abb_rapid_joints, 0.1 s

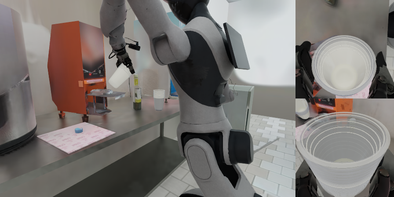R joints -93 -66 150 -135 20 -36 82, 293 -293 353, 67 74 -5, 74 -67 0, 91. L joints 94 48 -110 -119 6 -43 -6, 358 130 310, 18 -54 -82, -96 9 -27, 93. Camera -350 797 335, 63 -75 -20, -77 -64 0
T_ROB_R: MoveAbsJ [-93.3,-65.7,150.1,-135.0,20.3,-35.7,82.4], vmax, fine, tool0;
T_ROB_R: g_MoveTo 90.9;
T_ROB_L: MoveAbsJ [93.7,48.2,-109.7,-119.2,6.3,-43.3,-6.1], vmax, fine, tool0;
T_ROB_L: g_MoveTo 93.1;

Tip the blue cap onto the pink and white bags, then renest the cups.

T_ROB_R: g_MoveTo 80.7;
T_ROB_L: MoveAbsJ [93.9,48.4,-109.9,-119.4,6.2,-43.2,-6.1], vmax, fine, tool0;
T_ROB_L: g_MoveTo 82.1;
